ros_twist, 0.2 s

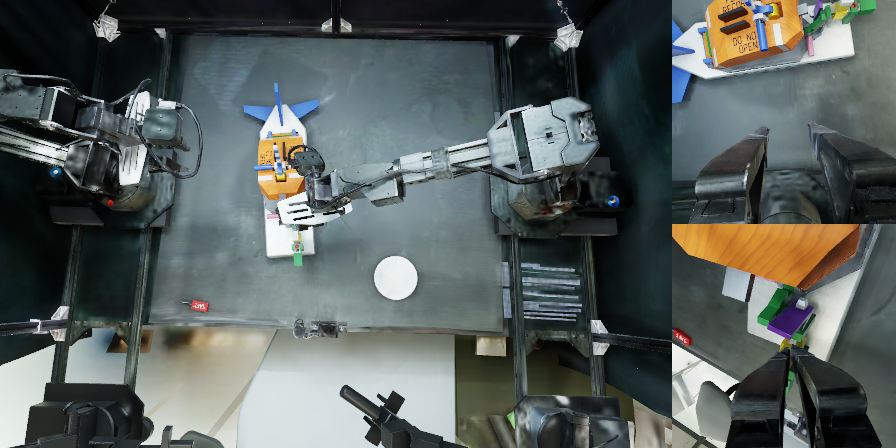R -96 66 102, -13 41 -90, 25 -87 -43, 0. L -6 266 257, 0 -48 -88, -100 1 0, 31. Camera -248 -16 963, 18 0 -98, 3 -100 0

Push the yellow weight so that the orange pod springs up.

right_twist: {linear: {x: 0.029, y: 0.005, z: 0.032}, angular: {x: 0.00, y: -0.01, z: -0.01}}
right_gripper: {position: 0.000}
left_twist: {linear: {x: 0.000, y: 0.000, z: 0.000}, angular: {x: 0.00, y: 0.00, z: 0.00}}
left_gripper: {position: 0.030}
